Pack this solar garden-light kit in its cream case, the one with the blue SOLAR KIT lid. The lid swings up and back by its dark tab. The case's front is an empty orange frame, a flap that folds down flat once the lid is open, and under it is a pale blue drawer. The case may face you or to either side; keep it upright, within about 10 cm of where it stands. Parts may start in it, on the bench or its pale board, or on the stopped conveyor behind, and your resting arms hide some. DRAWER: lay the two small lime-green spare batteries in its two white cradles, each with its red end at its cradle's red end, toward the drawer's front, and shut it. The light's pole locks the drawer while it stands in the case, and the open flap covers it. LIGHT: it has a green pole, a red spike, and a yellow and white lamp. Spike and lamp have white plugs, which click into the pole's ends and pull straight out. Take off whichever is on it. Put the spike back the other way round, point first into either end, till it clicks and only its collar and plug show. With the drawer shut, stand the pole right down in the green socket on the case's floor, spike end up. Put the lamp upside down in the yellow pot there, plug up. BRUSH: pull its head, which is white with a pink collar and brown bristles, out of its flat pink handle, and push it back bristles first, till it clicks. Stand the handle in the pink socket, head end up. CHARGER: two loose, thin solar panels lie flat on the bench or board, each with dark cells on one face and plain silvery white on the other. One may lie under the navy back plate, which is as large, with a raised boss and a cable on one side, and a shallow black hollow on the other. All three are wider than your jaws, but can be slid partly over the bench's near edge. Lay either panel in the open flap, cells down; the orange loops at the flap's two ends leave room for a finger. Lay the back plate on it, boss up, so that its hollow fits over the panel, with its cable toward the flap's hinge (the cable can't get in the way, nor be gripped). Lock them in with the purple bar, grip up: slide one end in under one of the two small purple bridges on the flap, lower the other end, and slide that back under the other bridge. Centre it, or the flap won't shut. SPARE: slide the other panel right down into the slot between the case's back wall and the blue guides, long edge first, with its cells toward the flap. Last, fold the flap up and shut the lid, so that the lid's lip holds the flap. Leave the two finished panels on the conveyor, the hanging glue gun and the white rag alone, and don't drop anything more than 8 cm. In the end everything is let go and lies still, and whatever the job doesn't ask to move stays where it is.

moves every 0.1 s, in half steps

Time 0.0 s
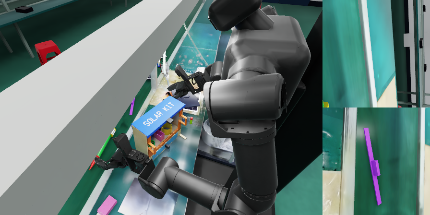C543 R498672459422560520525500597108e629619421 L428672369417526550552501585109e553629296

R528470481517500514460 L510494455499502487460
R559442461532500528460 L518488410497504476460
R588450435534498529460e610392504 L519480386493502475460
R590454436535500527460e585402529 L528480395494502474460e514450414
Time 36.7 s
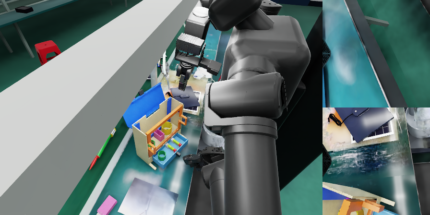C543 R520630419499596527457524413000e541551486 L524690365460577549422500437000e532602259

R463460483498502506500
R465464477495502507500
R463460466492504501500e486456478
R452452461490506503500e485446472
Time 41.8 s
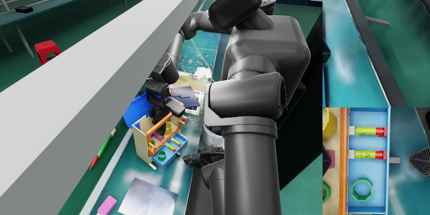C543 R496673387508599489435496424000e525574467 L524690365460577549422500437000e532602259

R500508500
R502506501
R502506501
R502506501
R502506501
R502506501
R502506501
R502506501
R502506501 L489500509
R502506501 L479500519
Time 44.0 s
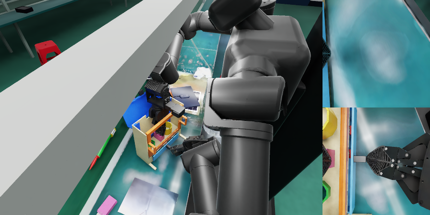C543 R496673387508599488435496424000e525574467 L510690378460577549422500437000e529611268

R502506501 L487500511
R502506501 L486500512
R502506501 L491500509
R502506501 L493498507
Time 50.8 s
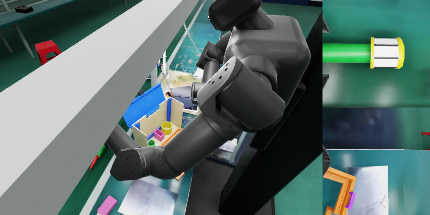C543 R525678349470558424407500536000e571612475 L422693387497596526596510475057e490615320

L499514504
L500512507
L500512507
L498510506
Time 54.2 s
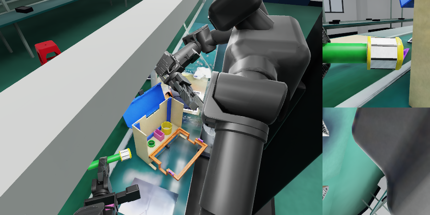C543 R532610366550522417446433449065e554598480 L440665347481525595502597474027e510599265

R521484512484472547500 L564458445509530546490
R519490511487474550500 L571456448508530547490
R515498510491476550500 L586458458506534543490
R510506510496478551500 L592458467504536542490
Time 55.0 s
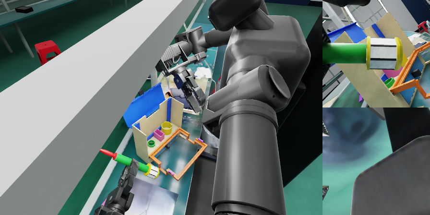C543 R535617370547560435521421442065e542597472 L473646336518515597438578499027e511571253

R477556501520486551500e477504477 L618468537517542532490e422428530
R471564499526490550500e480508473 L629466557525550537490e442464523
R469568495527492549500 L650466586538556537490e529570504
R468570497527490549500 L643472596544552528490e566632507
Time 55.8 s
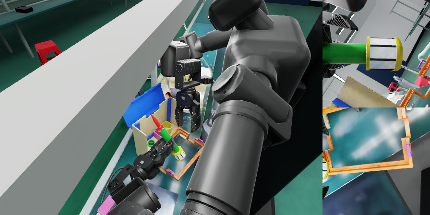C543 R523643369502594466564472428065e535599464 L508639359564498577431544558027e503581260

R497500505 L601478589549534525490e649710542
R499500504 L557486558534514517490e645664527
L520494527517500510490e627614514
L503496507506496502490e593568507
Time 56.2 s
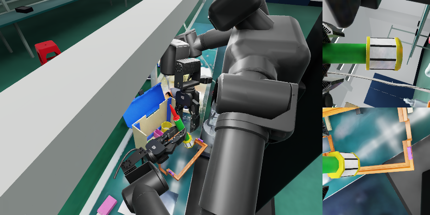C543 R523643370502594466565473428065e534597465 L518637368572492569435527571027e511598263

Le570552508
Le567550509
Le567550509
Le567550509
R502518494
R503532490499500502500
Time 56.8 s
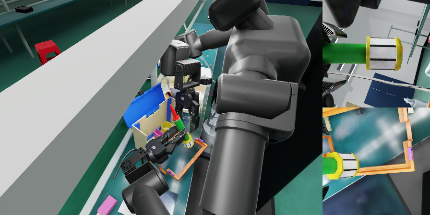C543 R523645369501594466565474428065e535598464 L518637368572492569435526571027e512598263

R507534490
R506522492
R503518492
R500518493
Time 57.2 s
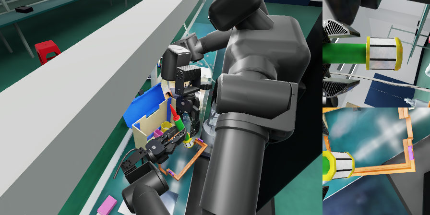C543 R523649368501594466565473429065e536601463 L519637368572492569435526571027e512598263

R502516494
R502514494
R502516494
R502516494
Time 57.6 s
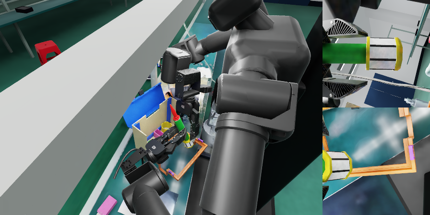C543 R523652367501594466565473429065e537603462 L519637368572491569435526571027e512598263

R502512494e500498500
R501506496e498496503
hold
hold
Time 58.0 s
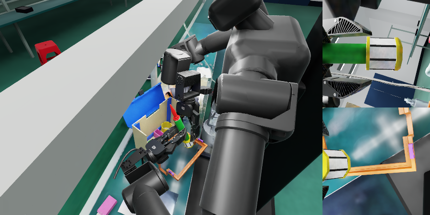C543 R524653366502594466565473429065e537603462 L519637368572491569435526571027e512598263

hold
R497500500500500503465
R498500499500500503465
R501500498500500500473
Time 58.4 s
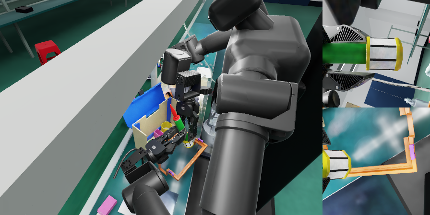C543 R524653366501594466565474429043e537603462 L519637368572492569435526571027e512598263

R500500500500500500489
R500500500500500500489
R500500500500500500489
R504510501 L497492500
R507522500 L493484500
R512526501 L492478501
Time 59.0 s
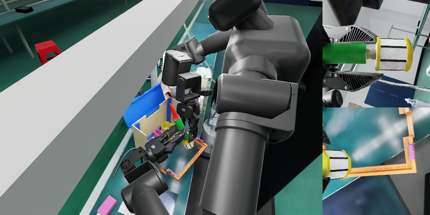C543 R524656366500594466565474429043e538604461 L518635368572491569435526571027e511597263

R512522501 L493482503e472474498
R510516500 L493488500e468472500
R507510500 L497496498
R506510502 L497496500
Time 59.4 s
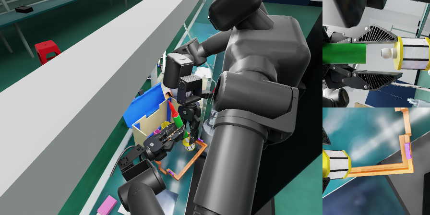C543 R525659366500594466565474429043e540606461 L517633368572491569435526572027e507593262

R506512502 L497492500
R507514500 L496492499e480480501
R507514500 L496492499e477478501
R506508499 L497498498
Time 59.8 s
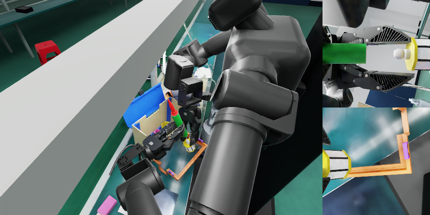C543 R526661366500594466565474429043e541608461 L516631368572491569435526572027e505590262

R504504501
hold
hold
L477494477497500493490
L458488453496500488490
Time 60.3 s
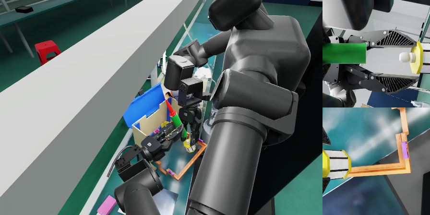C543 R527661366501594466565474429043e542608462 L514629365572489568436528572027e504588262

R477490523508518503490 L468460452489502470490
R453478542513534506490 L489428463485504452490e489440480
R442474550514540508490 L504414466485506445490e493434478
R442472550515540506490 L508416464485506445490
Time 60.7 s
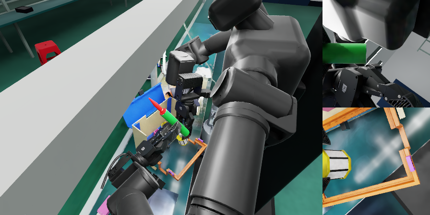C543 R518658374491597476547483413043e543605466 L511615357566471569453555569027e503578258

R455474546514542505490 L507416466485504445490
R460478543511542505490e502472531 L506416467485504445490
R475482539508542503490e504470532 L505426469487504446490
R478484541509542504490 L504436471489500446490
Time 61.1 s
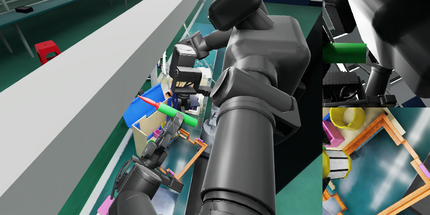C543 R510654383482598488517491402043e544602471 L511598350552453572481575563027e506566254

R489488536506542502490 L500450473492496445490
R495490531503542500490e512490518 L496460475493494444490
R495490531503542500490e504482518 L493474478494490442490
R493488534506542502490 L489482477498486444490
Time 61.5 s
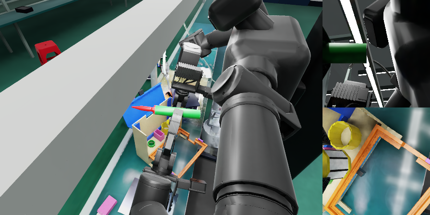C543 R508651390479598497485494401043e547601474 L510591346525441577509580559027e511560251

R494494533508542503490 L485492480502482445490
R495500528507540505490e499498502 L481500482502478445490
R495510528509538509490e477470508 L480510486503478443490
R491516533512536514490 L482518487505480445490
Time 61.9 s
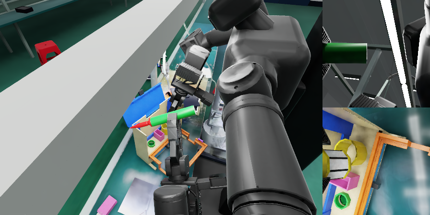C543 R506652397475596510456498410043e545598474 L505592342488437577530571563027e518562249

R490524535514534518490 L484524491507482446490
R488530534518532520490 L483528493508482447490
R491536530517524517490 L483534496512484445490
R488538531517516514490 L482538497512484445490
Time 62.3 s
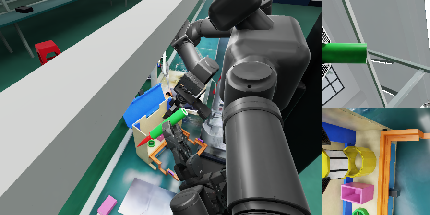C543 R503659402467591524437498422043e529585467 L501599341454444569546552572027e522568248

R494524518510508507490 L482546502515484444490
R497506508e470468474 L484548506517486446490e575556494
Re477470481 L481554509515488444490e596554497
R497496500 L484554508515490444490
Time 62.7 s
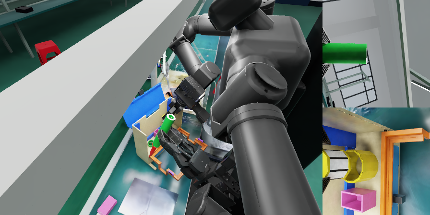C543 R503661404466590528435499424043e523579462 L497609342428463559554524581027e534577248

L488558514514496446490
L492560519514500446490e530522506
Re483476483 L495562524511504446490e514514505
Re479472481 L498564528509508445490
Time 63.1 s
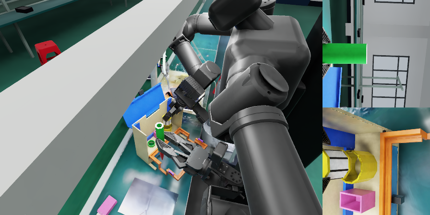C543 R503661404466590528435499424043e521578461 L495623346418491557558494581027e538582249

R496496499 L500564532512510445490
L501562533512512445490
L501562533512514445490
L498560533513514448490
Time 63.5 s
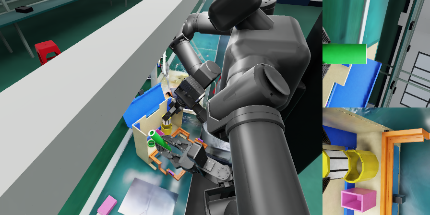C543 R503661404466590528435499424043e520576460 L494638353426519564555463575027e533581249

Re489482487 L499532522508506471490
Re491484489 L501502508502502494490
L500496503
hold
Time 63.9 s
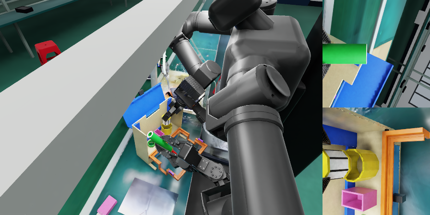C543 R503661404466590528436499424043e519574458 L494641354429524566554458573027e531581249

hold
hold
hold
hold
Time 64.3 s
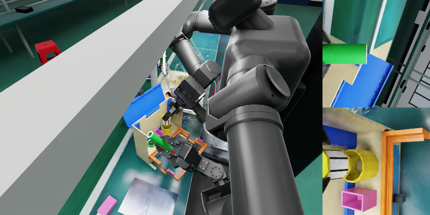C543 R503661404466590528435499424043e519574458 L494641354429524566554458573027e531581249

hold
hold
R502504497
R505508493
R505510493
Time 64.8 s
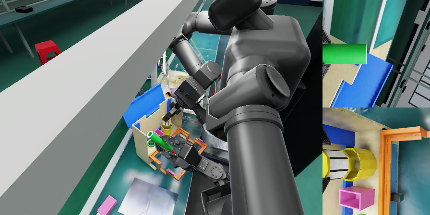C543 R503661403465590528436499423043e519575457 L494640354429524566554458573027e531581249

R504514498
R502516501
R502512501
R500504500
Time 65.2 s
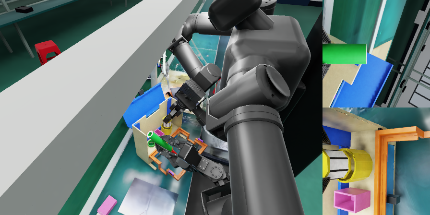C543 R504664403466590528436499424043e519576457 L494640354429524566554458573027e531581249

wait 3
R497502500
R498504499498500499490
R498506499
R499506502
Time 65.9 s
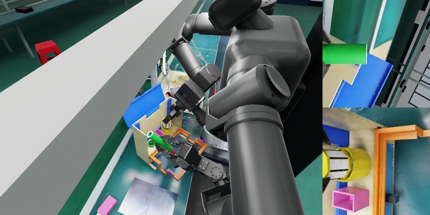C543 R504664402466590527436499423043e519577457 L494640354429524566554458573027e531581249

R499508502
R500508500
R502512501
R502516501
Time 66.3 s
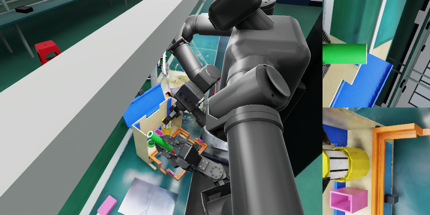C543 R503666402466590527435499424043e519578457 L494640354429524566554458573027e531581249

R502510501
R500510500
R500512500
R502510501
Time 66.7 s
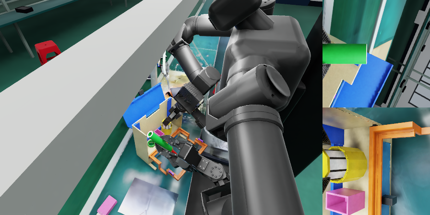C543 R503668403466590527435499424043e520579457 L494640354429524566554458573027e531581249

R503510500
R501514498
R500510500
R500510500
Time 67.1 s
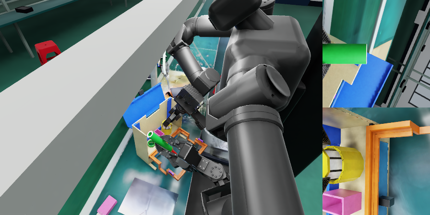C543 R503670402466590527435499424043e520581457 L494640354429524566554458573027e531581249

R500514500
R502512501
R502506501
hold
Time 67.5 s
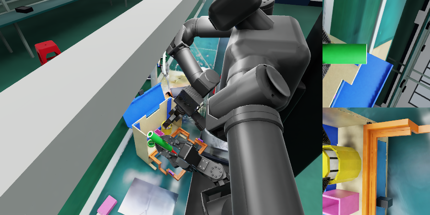C543 R503672402466590527435499424043e520582456 L494640354429524566554458573027e531581249

hold
hold
R502500501500500500514
R502500501500500500509
R500500500500500500506
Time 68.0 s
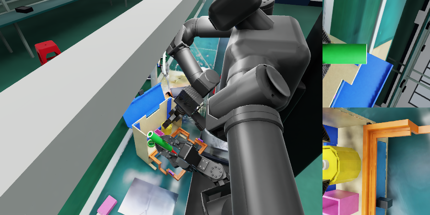C543 R503672403466590527436499424050e520582456 L494640354429524566554458573027e531581249

hold
hold
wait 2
R505470489498502499500
R509442480498504496500
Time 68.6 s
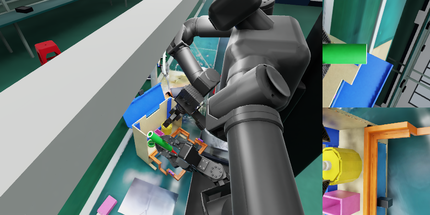C543 R505668402468591528434500424051e520581456 L494640354429524566554458573027e531581249

R509440443488506489492
R507450414478508482492
R513464413473496486493
R519474428472486495500e512506518
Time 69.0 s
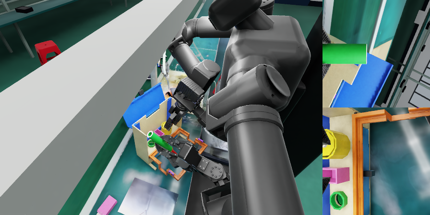C543 R507660387476596514435495425043e520581457 L494640354429524566554458573027e531581249

R532490454470472504500e525500547
R536498467469460512500
R544506482472460512500
R544506482472460512500
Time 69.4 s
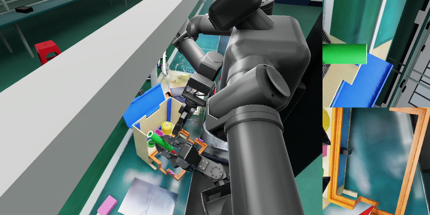C543 R514659378468593483459471413043e528580469 L494640354429524566554458573027e531581249

R542506483471460514500
R540506485472460515500
R542508486474460516500
R545510485474460516500e559484552
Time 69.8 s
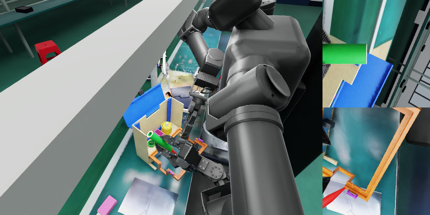C543 R522659372467582453492448415043e539575482 L494640354429524566554458573027e531581249

R544512487474460516500e556490542
R535512488474464519500
R524510490478468524500
R517508490483470527500
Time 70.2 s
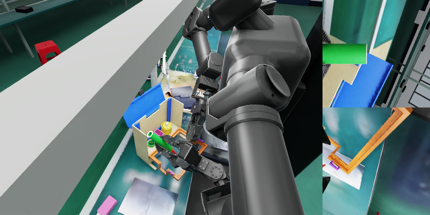C543 R529659367471565430524434429043e547575487 L494640354429524566554458573027e531581249

R499502487492478531500
R484498484497486535500
R465488480502494543500
R453484484508502547500
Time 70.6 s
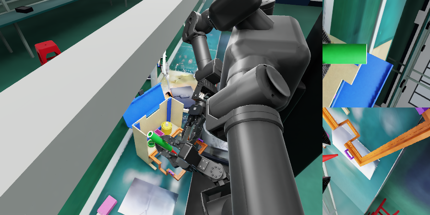C543 R523657364459554427549445432043e546579486 L494640354429524566554458573027e531581249

R445478481510506549500
R441474480509506550500
R466486486504502530500e498528486
R492500494501500506500e507514497
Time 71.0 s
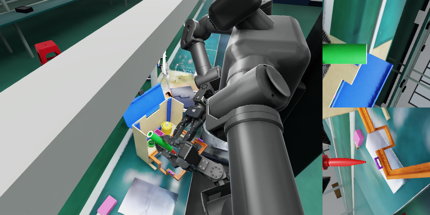C543 R515653361444544430559463429043e544585482 L494640354429524566554458573027e531581249

hold
hold
hold
hold
R488508486
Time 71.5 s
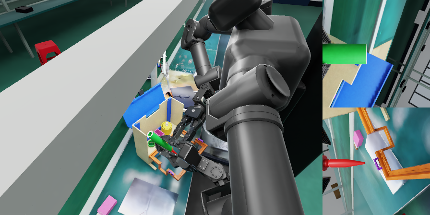C543 R514654361444545430559463428043e544586482 L494640354429524566554458573027e531581249

R477516477
R479512481
R484510484
R486512482
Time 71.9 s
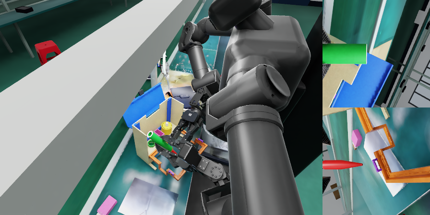C543 R511656358444545431559463428043e541588479 L494640354429524566554458573027e531581249

R486510482
R491506489
R491506491
R491508491
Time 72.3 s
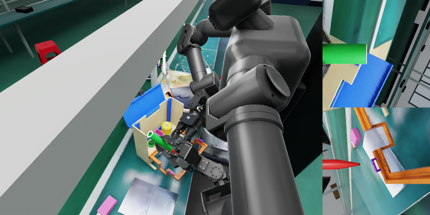C543 R509658355444545430559463428043e540590476 L494640354429524566554458573027e531581249

R490506490
R491506489
R489506487
R493504493
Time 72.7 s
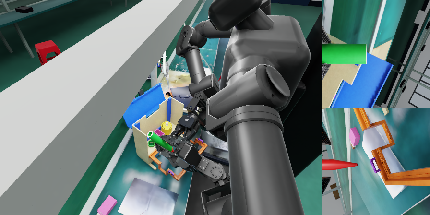C543 R507659353444545430559463428043e538591474 L494640354429524566554458573027e531581249

R497500498
hold
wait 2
R497500498500500503500
R492500497
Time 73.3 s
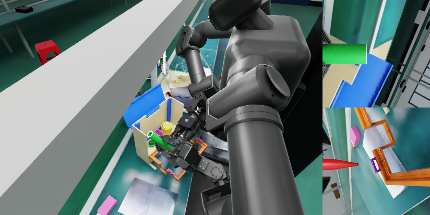C543 R507659352444545430560463429043e538591474 L494640354429524566554458573027e531581249

R494500498
hold
hold
hold
R498500499502500501464
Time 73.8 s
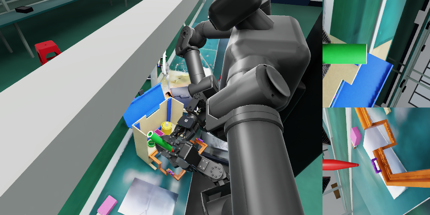C543 R506659352444544430560464428038e538591473 L494640354429524566554458573027e531581249

R498500499502500501464
R500500500500500500473
R500500500500500500491
R500500500500500500493
